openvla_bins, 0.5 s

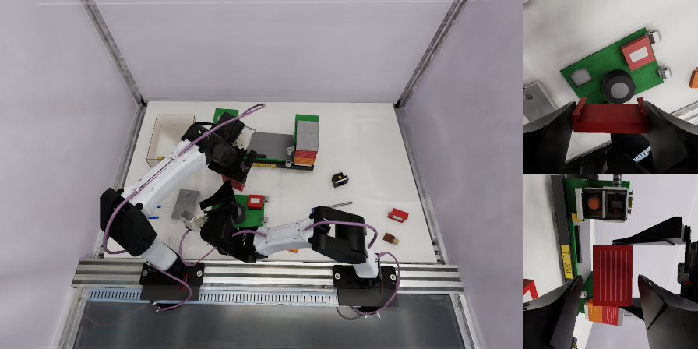R -107 50 878, -29 -74 61, -3 -63 -78, 61. L -84 2 894, 27 19 94, 87 37 -32, 72. Camera 956, -1 -50 -87

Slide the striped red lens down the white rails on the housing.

129 138 126 129 131 127 175 128 128 128 128 128 128 89
